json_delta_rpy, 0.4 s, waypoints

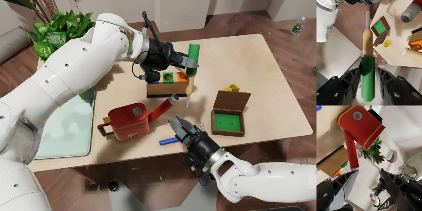R 375 -23 204, 81 58 -5, -33 53 78, 57. L 492 -72 336, 2 -88 -48, 70 36 -62, 30. Camera 93 63 817, 48 -4 -88, -8 -100 0

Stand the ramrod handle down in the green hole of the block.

{"right": {"position": {"x": -17.3, "y": -19.2, "z": 38.4}, "rotation": {"roll": 18.7, "pitch": -10.0, "yaw": 6.3}, "grip": 0.71}, "left": {"position": {"x": -4.1, "y": 61.8, "z": -17.6}, "rotation": {"roll": -8.3, "pitch": 14.2, "yaw": 7.2}, "grip": 0.00}}
